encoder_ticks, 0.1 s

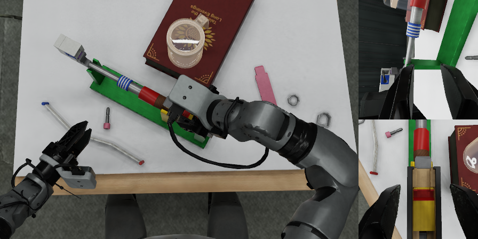R joints -61 -46 44 -15 80 70 -8, 290 -31 189, 31 50 -81, 86 -51 1, 53. L joints -8 75 -52 3 25 -19 31, 266 176 127, 76 -58 -28, -37 -3 -93, 28. Camera 125 -11 952, 18 -1 -98, -4 -100 0
1358,1520,2551,1874,2960,2844,1952,53,1960,2901,1458,2081,2333,1830,2401,28

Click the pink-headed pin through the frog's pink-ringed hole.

1358,1520,2551,1874,2962,2843,1950,54,1989,2906,1472,2002,2200,1904,2338,27
